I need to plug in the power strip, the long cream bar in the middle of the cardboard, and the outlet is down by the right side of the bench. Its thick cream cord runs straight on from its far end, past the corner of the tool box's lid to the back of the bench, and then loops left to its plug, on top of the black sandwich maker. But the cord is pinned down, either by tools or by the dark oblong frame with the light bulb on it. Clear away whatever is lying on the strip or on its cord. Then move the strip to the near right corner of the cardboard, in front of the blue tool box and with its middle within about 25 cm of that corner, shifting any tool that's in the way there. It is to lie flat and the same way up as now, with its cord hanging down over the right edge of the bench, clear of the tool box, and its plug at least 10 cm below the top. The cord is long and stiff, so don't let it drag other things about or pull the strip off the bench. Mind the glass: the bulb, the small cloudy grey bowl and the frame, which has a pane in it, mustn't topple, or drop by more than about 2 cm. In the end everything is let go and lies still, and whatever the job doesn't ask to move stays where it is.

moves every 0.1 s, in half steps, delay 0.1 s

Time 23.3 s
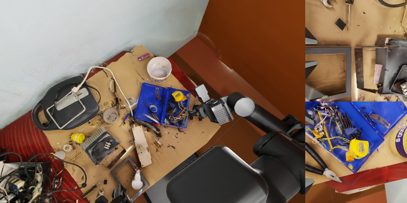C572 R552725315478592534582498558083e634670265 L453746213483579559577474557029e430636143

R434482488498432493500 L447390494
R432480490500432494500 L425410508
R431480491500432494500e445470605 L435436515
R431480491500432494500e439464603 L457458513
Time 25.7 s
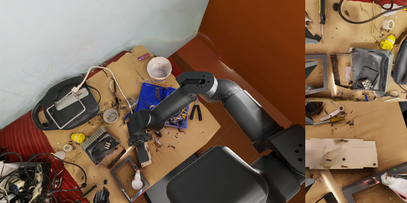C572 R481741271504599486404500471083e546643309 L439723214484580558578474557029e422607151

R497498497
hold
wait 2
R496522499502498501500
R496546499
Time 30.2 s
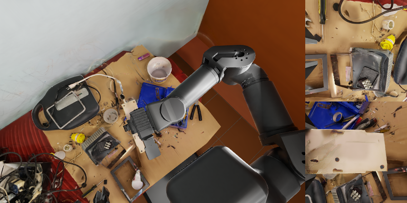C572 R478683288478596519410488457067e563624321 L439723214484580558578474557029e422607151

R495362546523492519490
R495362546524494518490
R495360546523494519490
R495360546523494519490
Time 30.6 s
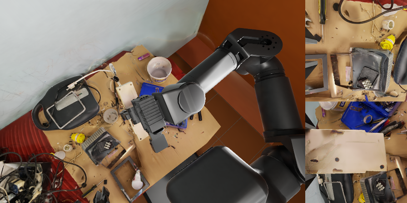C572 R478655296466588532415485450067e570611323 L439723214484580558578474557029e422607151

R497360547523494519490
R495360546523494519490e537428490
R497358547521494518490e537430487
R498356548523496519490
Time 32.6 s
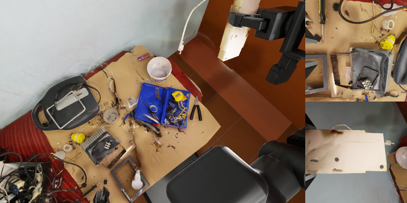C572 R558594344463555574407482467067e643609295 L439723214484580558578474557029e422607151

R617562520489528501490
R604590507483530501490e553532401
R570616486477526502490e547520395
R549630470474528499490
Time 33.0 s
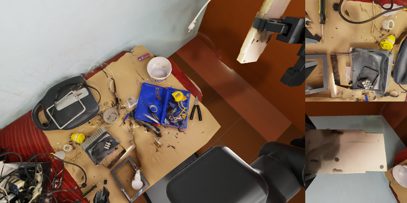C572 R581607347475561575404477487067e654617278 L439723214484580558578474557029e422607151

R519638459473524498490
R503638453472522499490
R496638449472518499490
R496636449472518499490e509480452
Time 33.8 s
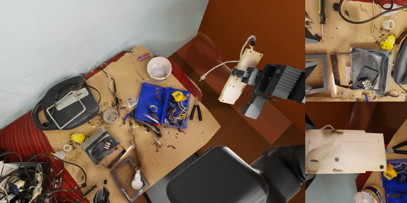C572 R584661330496585552406479528067e659616258 L439723214484580558578474557029e422607151

R494640440469518500490
R494640440469518500490e486482566
R486636433469518503490e480492585
R482634425467518501490
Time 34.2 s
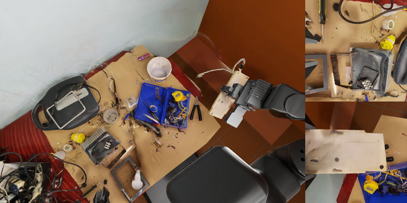C572 R582688320501593536412484545067e657615268 L439723214484580558578474557029e422607151

R472624419469520503490
R462616415471520507490
R448604406472518508490
R442594404474520509490
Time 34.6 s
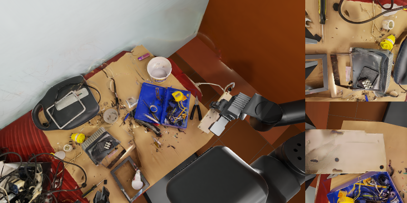C572 R576712305501599516422491562067e648621288 L439723214484580558578474557029e422607151

R432586401474518512490
R431580402477518512490
R432580413480518512490
R436586414480516512490e449604499
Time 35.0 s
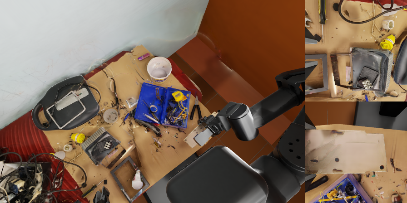C572 R563730286493600499434496575067e631634305 L439723214484580558578474557029e422607151

R463592442486510507490e471586481
R488596461490506502490
R501582483
R502566491
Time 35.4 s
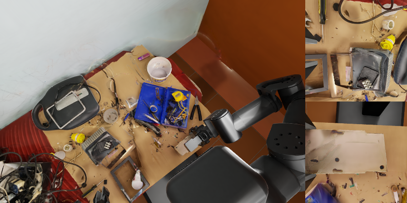C572 R555748277488599492439499580067e624649304 L439723214484580558578474557029e422607151

R504546495
R505530494
R502514494
R501506496
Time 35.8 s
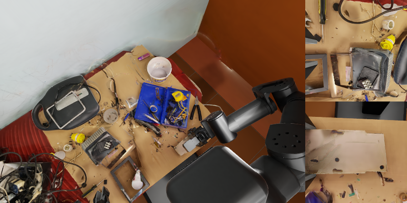C572 R555756277488599492440499580067e622653303 L439723214484580558578474557029e422607151

R501504496
R501504496
R500502494
R500502494
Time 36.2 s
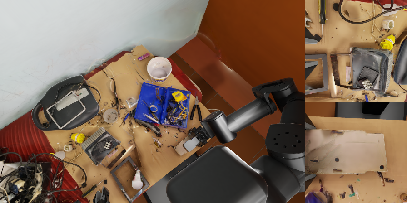C572 R555756277488599492440499580067e622653303 L439723214484580558578474557029e422607151

R501502496
hold
hold
hold
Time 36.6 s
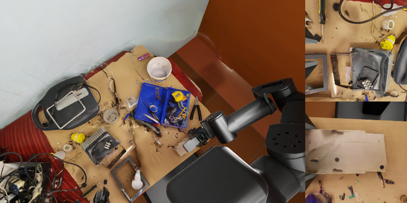C572 R556756276488599492440499580067e622653303 L439723214484580558578474557029e422607151

hold
hold
hold
hold
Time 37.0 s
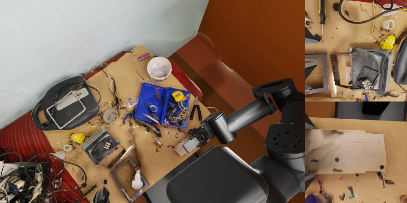C572 R556756276488599492440500580067e622653303 L439723214484580558578474557029e422607151

hold
hold
hold
hold
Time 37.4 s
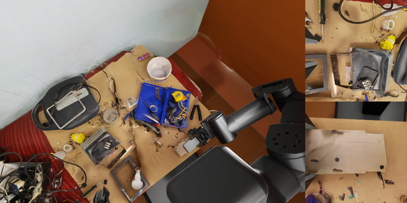C572 R556756276488599492440500580067e622653303 L439723214484580558578474557029e422607151

hold
hold
hold
hold
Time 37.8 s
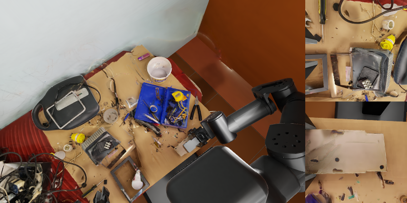C572 R556756276488599492439500580067e622653303 L439723214484580558578474557029e422607151

hold
hold
hold
hold
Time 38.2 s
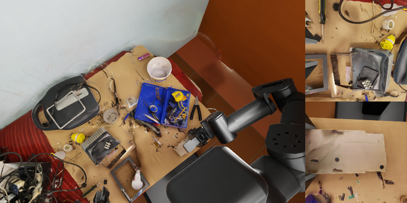C572 R556756276488599492439500580067e622653303 L439723214484580558578474557029e422607151

hold
hold
hold
hold
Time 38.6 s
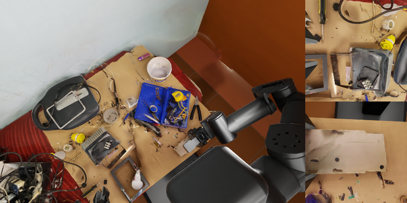C572 R556756276488599492439500580067e622653303 L439723214484580558578474557029e422607151

hold
hold
hold
hold
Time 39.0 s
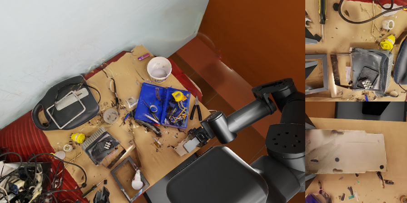C572 R556756276488599492439500580067e622653303 L439723214484580558578474557029e422607151

hold
hold
hold
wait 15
R500500500500500500516
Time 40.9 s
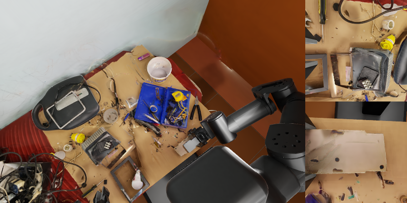C572 R556756276488599492439500580067e622653303 L439723214484580558578474557029e422607151

R500500500500500500516
R500500500500500500513
hold
hold
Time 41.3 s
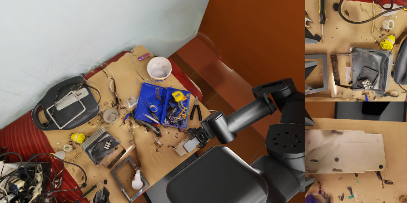C572 R555756276488599492439500580081e622653303 L439723214484580558578474557029e422607151

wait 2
R502480501
R502460501
R504420508
R507390514
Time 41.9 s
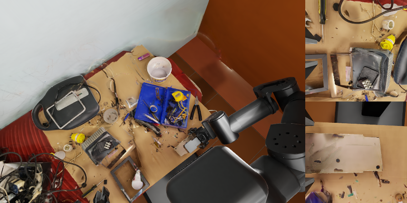C572 R556750275489599491439500579081e624649303 L439723214484580558578474557029e422607151

R526394538500504503500
R549412557499506504500
R576440583499508507500
R593460592498510509500
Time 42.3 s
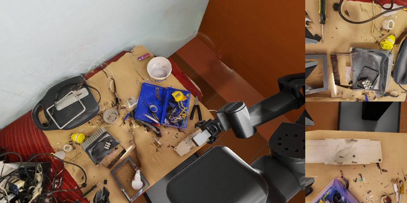C572 R562731282485598488440500580081e636633300 L439723214484580558578474557029e422607151

R609470600497512503500
R605470599497512503500
R602470602499512504500
R602470600499512504500e514440462
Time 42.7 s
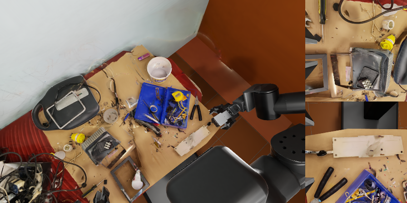C572 R582724299479597485445501583081e650612285 L439723214484580558578474557029e422607151

R593472592499510504500e504454480
R589478578497508503500
R563484553499508502500
R540490536
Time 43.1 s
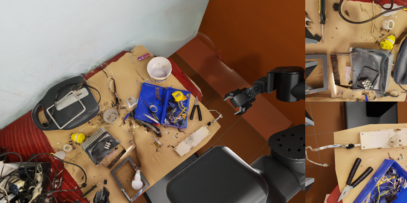C572 R598719316474595484450501586081e652605280 L439723214484580558578474557029e422607151

R516494519
R508496509
hold
hold
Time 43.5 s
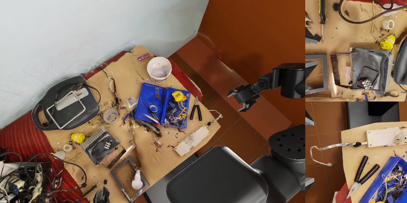C572 R602718319474595485451500587081e652604279 L439723214484580558578474557029e422607151

hold
hold
hold
hold
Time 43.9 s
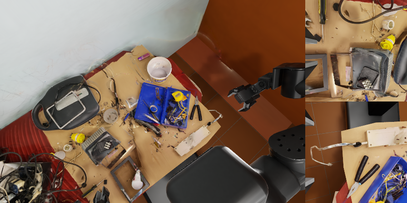C572 R602718319474595485451500587081e652604279 L439723214484580558578474557029e422607151

hold
hold
hold
hold
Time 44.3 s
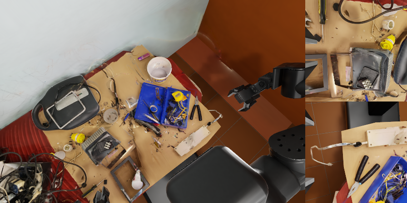C572 R602718319474595485451500587081e652604279 L439723214484580558578474557029e422607151

hold
hold
hold
hold
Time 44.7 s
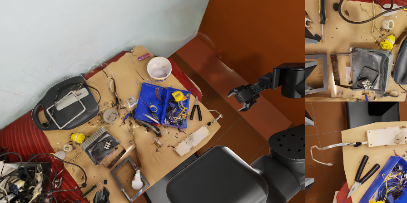C572 R602718319474595485451500587081e652604279 L439723214484580558578474557029e422607151

done
